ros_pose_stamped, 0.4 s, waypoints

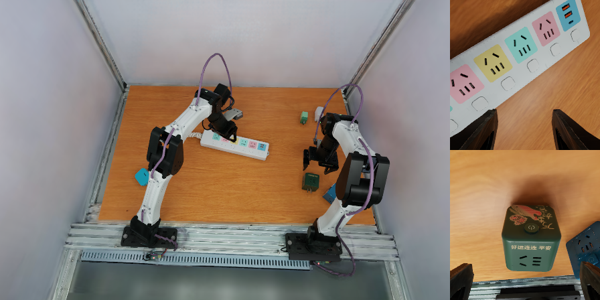R 266 -323 97, -25 6 -97, -17 -99 -2, 78. L 394 17 110, -11 -43 -89, -64 -66 40, 44. Camera -137 24 999, 47 1 -88, 4 -100 1
right_pose: {position: {x: 0.2663, y: -0.3229, z: 0.0974}, orientation: {x: -0.988, y: 0.082, z: 0.129, w: 0.021}}
right_gripper: {position: 0.0782}
left_pose: {position: {x: 0.3943, y: 0.0171, z: 0.1099}, orientation: {x: 0.910, y: -0.344, z: 0.026, w: 0.229}}
left_gripper: {position: 0.0441}

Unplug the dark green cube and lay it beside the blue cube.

right_pose: {position: {x: 0.2653, y: -0.3260, z: 0.1056}, orientation: {x: -0.989, y: 0.084, z: 0.124, w: 0.010}}
right_gripper: {position: 0.0794}
left_pose: {position: {x: 0.3945, y: 0.0167, z: 0.1103}, orientation: {x: 0.910, y: -0.342, z: 0.026, w: 0.231}}
left_gripper: {position: 0.0449}
